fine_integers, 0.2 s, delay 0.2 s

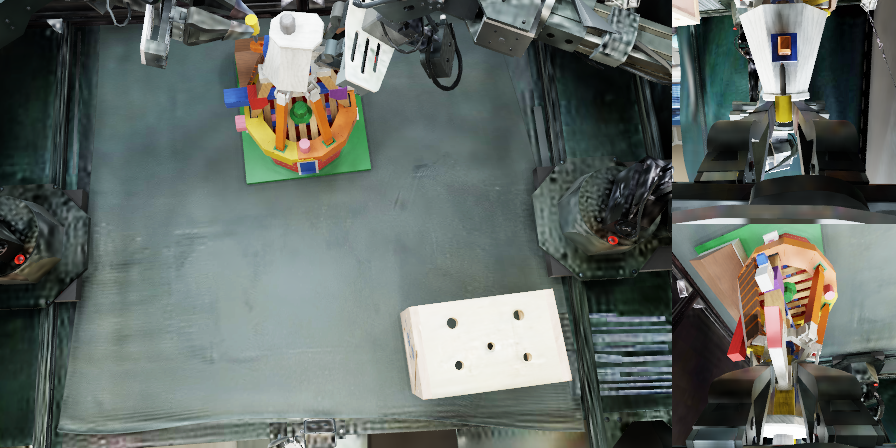R 177 -32 275, 14 48 -86, -97 24 -3, 13. L 193 60 327, -14 -95 -27, 99 -16 3, 13. Camera -191 -26 901, 23 -2 -97, -5 -100 0
17744,-3249,27483,-16569,21079,4150,1265,19261,5954,32715,15462,12920,-11454,1296

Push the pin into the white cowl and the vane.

17744,-3249,27488,-16572,21078,4144,1172,19503,5548,32404,15371,12939,-11625,0
